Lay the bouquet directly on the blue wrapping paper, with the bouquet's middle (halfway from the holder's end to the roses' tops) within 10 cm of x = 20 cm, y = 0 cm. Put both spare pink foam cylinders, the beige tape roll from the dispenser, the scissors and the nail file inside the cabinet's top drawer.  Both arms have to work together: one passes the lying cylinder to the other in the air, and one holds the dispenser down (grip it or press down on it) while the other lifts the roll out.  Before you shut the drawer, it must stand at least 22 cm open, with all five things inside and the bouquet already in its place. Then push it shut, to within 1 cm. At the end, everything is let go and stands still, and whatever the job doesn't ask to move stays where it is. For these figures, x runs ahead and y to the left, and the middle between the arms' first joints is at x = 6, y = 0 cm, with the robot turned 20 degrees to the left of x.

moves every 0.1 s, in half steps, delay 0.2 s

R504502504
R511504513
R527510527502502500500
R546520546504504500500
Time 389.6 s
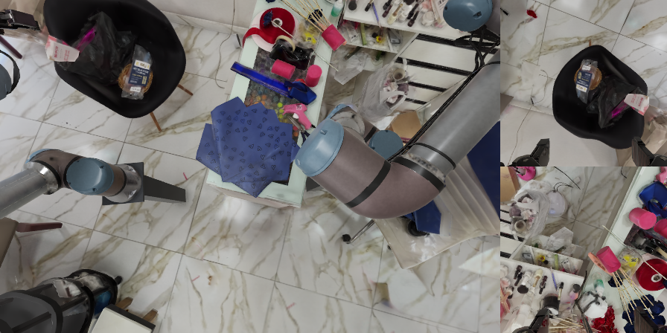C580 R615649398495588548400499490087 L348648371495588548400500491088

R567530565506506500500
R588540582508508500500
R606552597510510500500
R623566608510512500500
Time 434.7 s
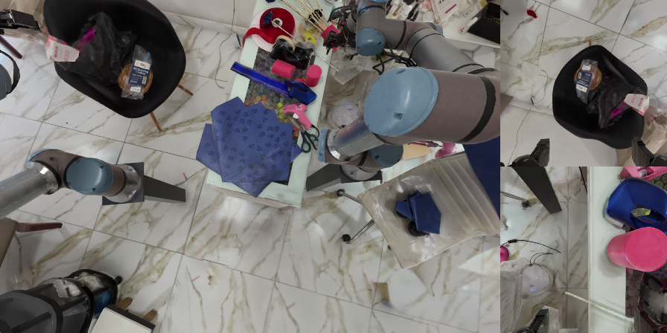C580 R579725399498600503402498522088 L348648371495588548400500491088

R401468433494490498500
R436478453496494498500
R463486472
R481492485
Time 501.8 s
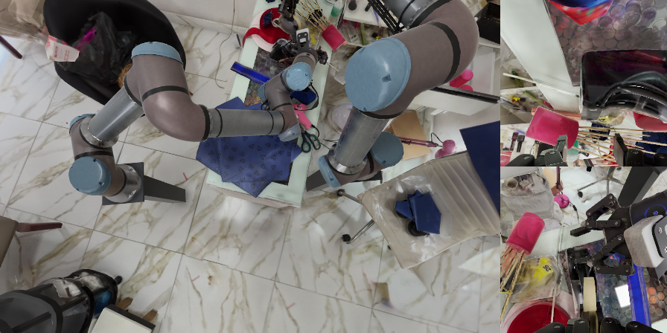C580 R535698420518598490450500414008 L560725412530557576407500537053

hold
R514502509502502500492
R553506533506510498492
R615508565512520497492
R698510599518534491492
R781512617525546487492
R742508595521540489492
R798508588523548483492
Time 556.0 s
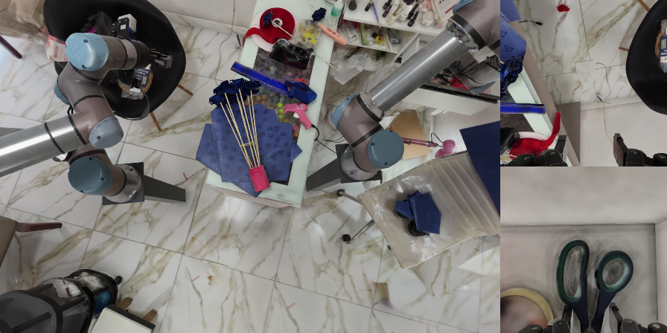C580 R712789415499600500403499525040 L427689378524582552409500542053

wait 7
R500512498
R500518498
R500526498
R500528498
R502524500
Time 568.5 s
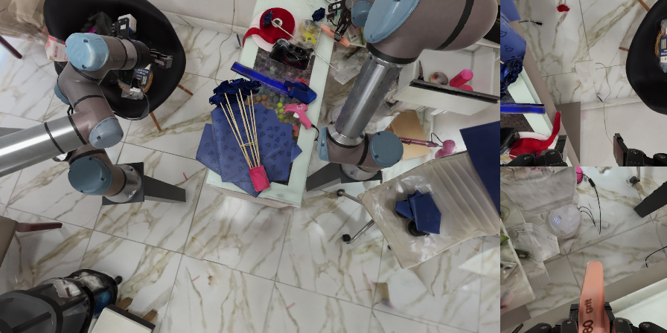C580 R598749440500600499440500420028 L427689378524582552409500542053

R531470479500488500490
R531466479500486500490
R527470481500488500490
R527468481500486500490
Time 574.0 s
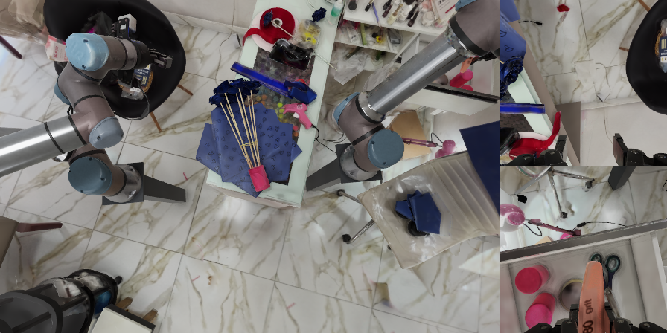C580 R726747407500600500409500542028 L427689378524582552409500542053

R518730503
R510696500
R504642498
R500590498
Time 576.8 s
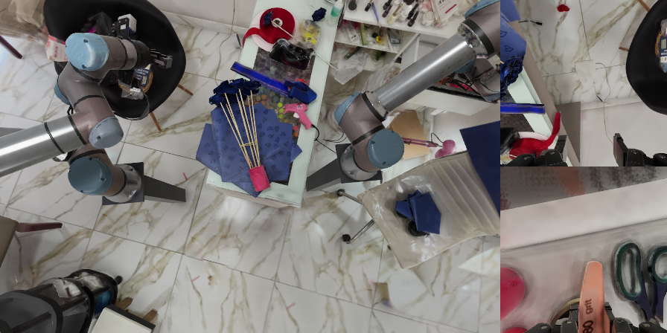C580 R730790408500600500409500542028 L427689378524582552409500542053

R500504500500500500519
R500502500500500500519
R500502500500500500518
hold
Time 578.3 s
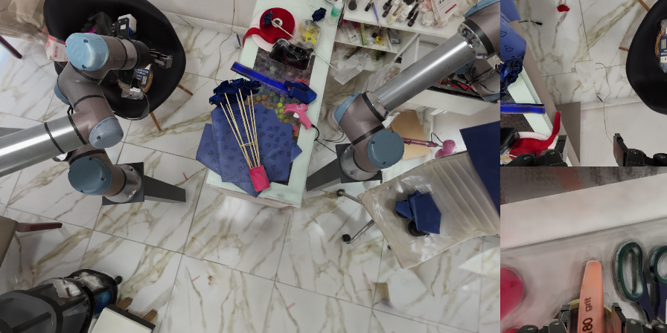C580 R730789408500600500409500542046 L427689378524582552409500542053

R500450500
R500462500
R500472500
R498484500
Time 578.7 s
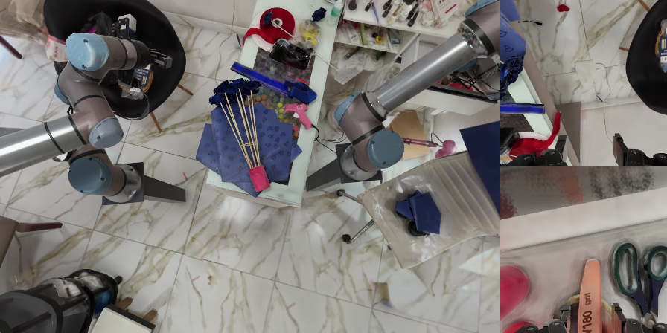C580 R730784408500600500409500542046 L427689378524582552409500542053

R498490500
R498494500
hold
hold
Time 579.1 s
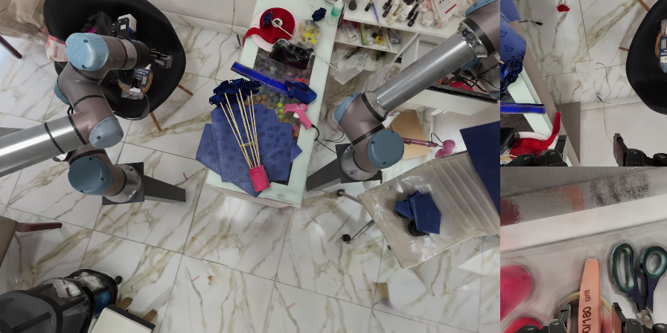C580 R730783408500600500409500542046 L427689378524582552409500542053

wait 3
R500486496502498500500
R501442484510496500500
R500382468520494497500
R495320446530492495500
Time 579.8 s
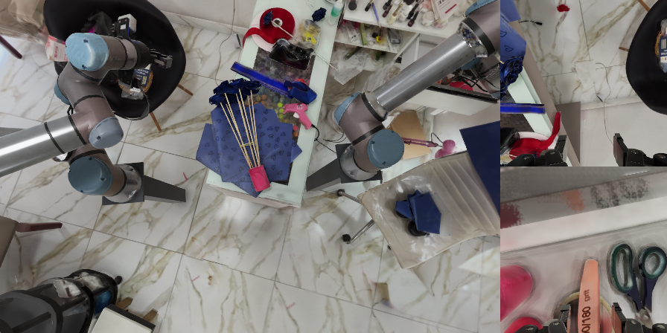C580 R730780408500600501409499541046 L427689378524582552409500542053

R481272429539488490500
R466250416543486486500
R467306432535488488500
R457318434533488486500
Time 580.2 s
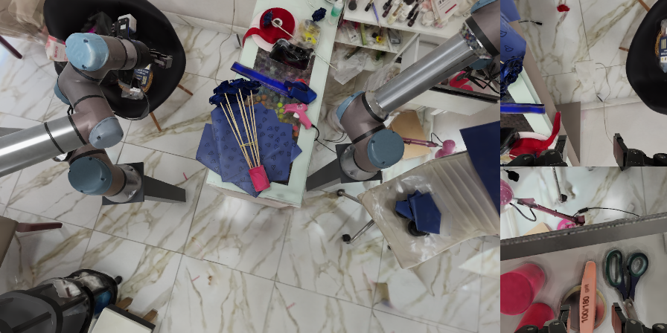C580 R729759401502599514407497538046 L427689378524582552409500542053

R455346442529490487500
R458376450525492487500
R470414465516494491500
R481448477510496494500
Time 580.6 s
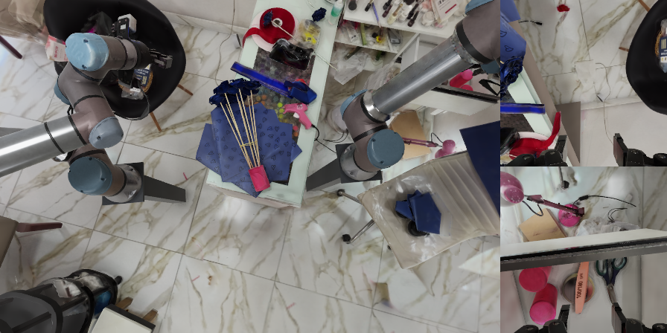C580 R723737394507596527405497533046 L427689378524582552409500542053

R491474488506498496500
R496488492
R498496496
hold
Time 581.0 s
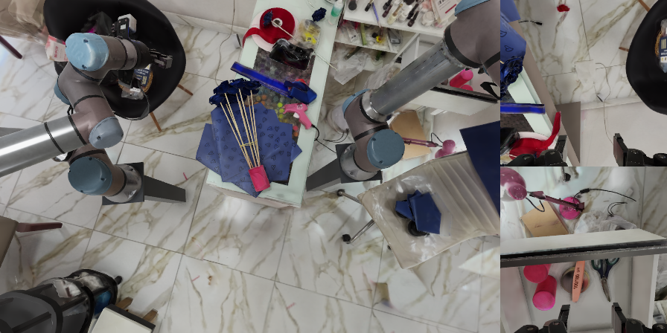C580 R721731391508595532405498531046 L427689378524582552409500542053

hold
hold
hold
hold
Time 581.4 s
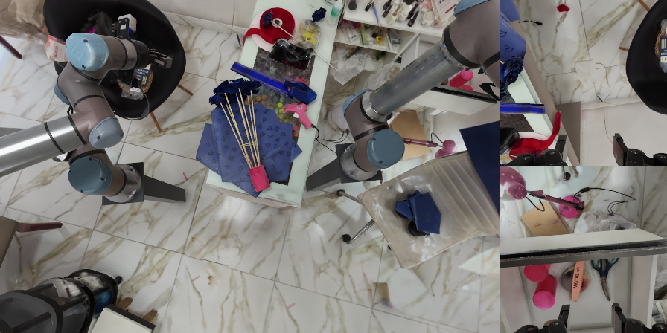C580 R721731391509594532405498531046 L427689378524582552409500542053

hold
R500514494502498500500
R497546476510496500500
R488586453522492497500
R475616431534488494500
R460626420543486488500
R450612422543486484500
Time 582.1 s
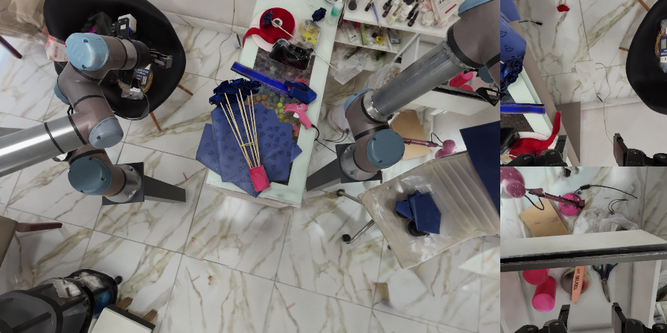C580 R720737388509592538404497529046 L427689378524582552409500542053

R451584438537488484500
R462552458525492487500
R475528477514496493500
R486514489508498496500
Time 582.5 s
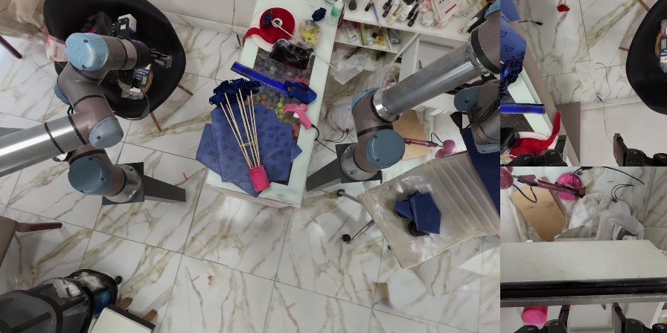C580 R715750379512584553403499523046 L427689378524582552409500542053

R494506496
R496504498
hold
hold
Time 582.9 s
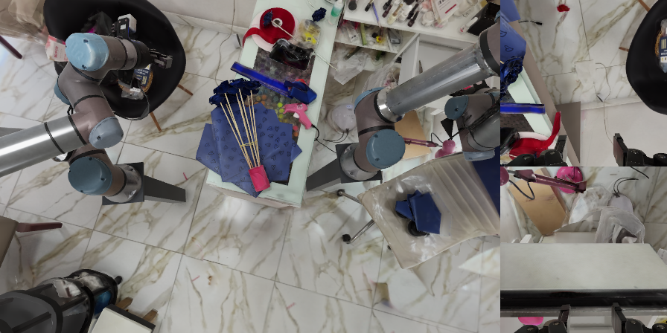C580 R714752377513582556402500522046 L427689378524582552409500542053

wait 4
R502510502502500498500
R502522502508500498500
R502534504512500497500
R502542504514500497500
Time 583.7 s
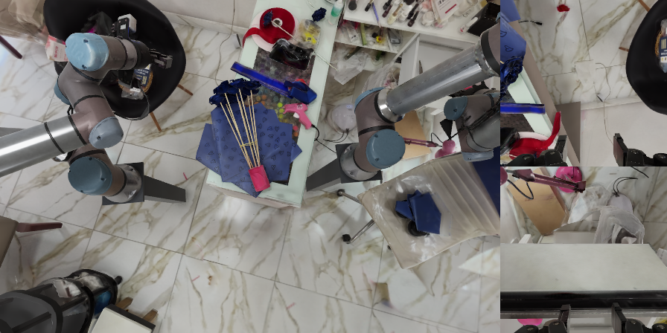C580 R714753377513581557402500522046 L427689378524582552409500542053

R502546504516500497500
R500546504516500497500
R500538504514500497500
R502538508514500497500
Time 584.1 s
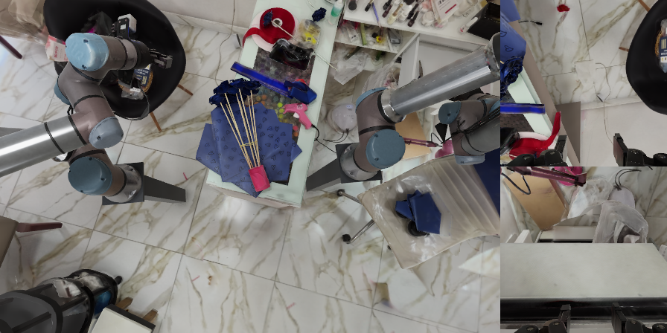C580 R714758378514578562402500522046 L427689378524582552409500542053

R502538510514500497500
R503540514514500497500
R503536514512500497500
R505528520508500496500
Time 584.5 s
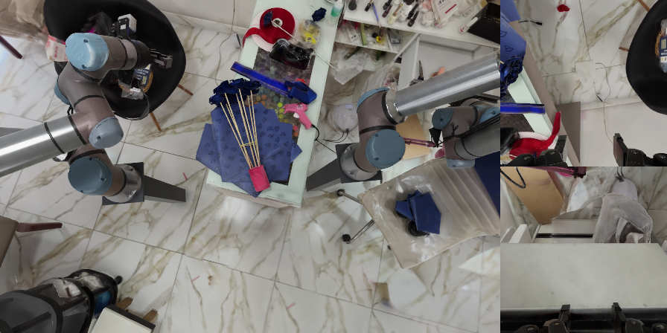C580 R714763379515573567402499522046 L427689378524582552409500542053

R507518526506500498500
R508510532
R508504538
R508502544
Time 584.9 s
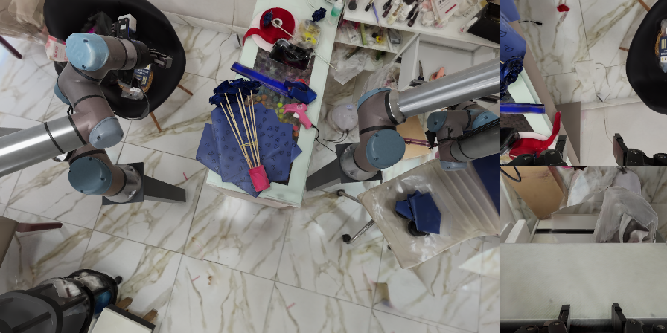C580 R715766381516571569403500523046 L427689378524582552409500542053

R508500546
R510500551
R510500551
R510500553
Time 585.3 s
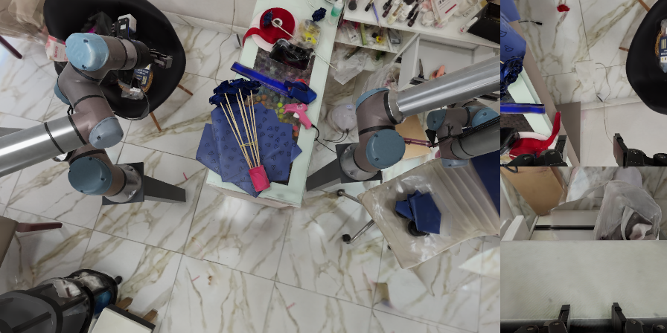C580 R716766386516571569403499523046 L427689378524582552409500542053

R510500553
R510498553
R508498546
R508498548
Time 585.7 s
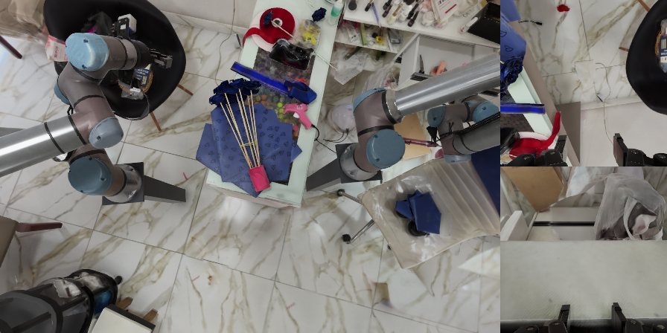C580 R717766391516571569403499523046 L427689378524582552409500542053

R508498548
R508498550
R510500553
R510500553
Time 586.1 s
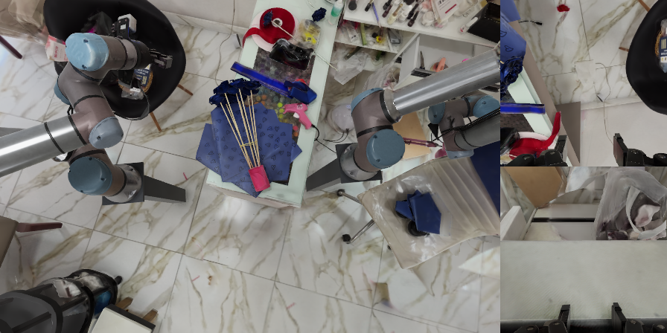C580 R719766396515571569403499523046 L427689378524582552409500542053

R510500553
R510500553
R508498546
R508498548
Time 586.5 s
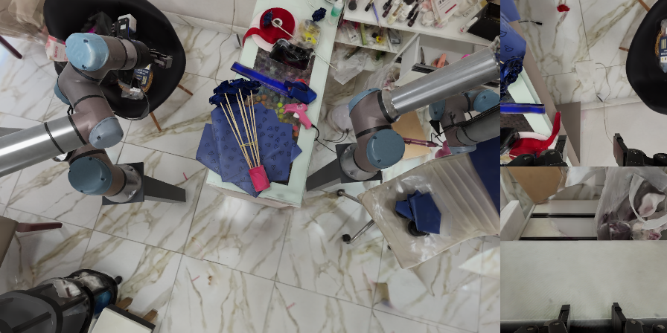C580 R720766403515571569403499523046 L427689378524582552409500542053

R508498548
R508498550
R508498552
R508498552
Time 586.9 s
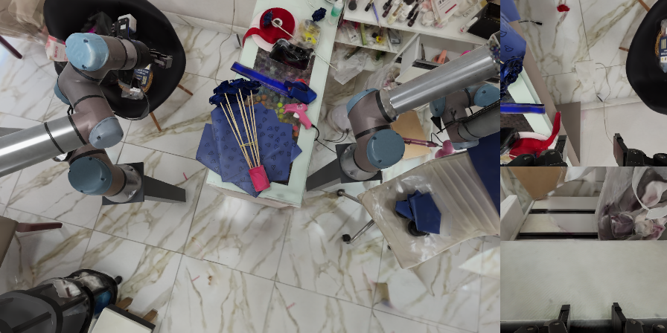C580 R721766407515571569403499523046 L427689378524582552409500542053

R508500552
R507500554
R508500548
R508500548
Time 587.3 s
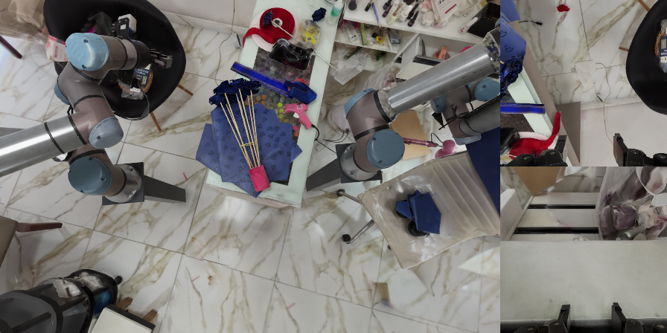C580 R723766414516571569403499523046 L427689378524582552409500542053

R508498548
R508498550
R508500550
R508500552
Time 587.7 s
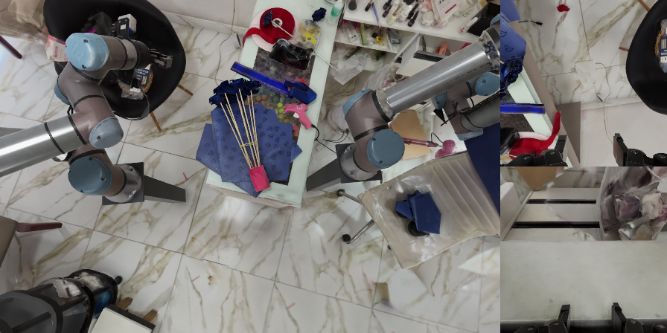C580 R724766419516571569403500523046 L427689378524582552409500542053

R508500552
R508500552
R506500548
R506500548
